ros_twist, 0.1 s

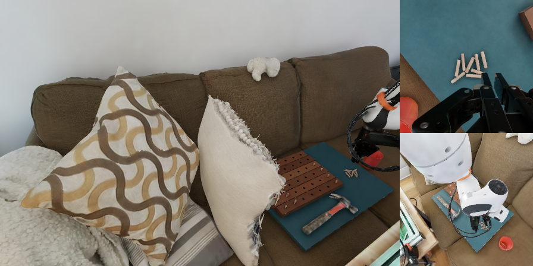R 425 -295 136, -6 8 -99, 50 87 4, 13. Camera 1 733 880, 70 -37 -60, -43 -90 5

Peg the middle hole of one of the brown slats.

twist: {linear: {x: 0.007, y: -0.049, z: -0.003}, angular: {x: -0.13, y: -0.07, z: 0.14}}
gripper: {position: 0.013}
